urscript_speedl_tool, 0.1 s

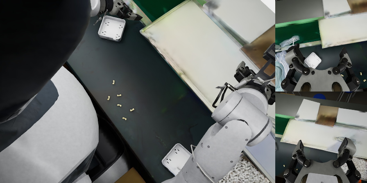R 351 629 226, 55 58 61, 75 -1 -67, 121. L -18 735 547, 71 57 42, 49 3 -87, 121. Camera 970, 0 96 28, 100 0 0

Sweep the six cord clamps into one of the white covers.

speedl(in_tool([-0.045, 0.005, -0.016, 0.14, 0.00, -0.10]), a=5) # right
rq_move(0) # right
speedl(in_tool([-0.023, -0.005, -0.004, -0.07, 0.00, 0.05]), a=5) # left
rq_move(0) # left
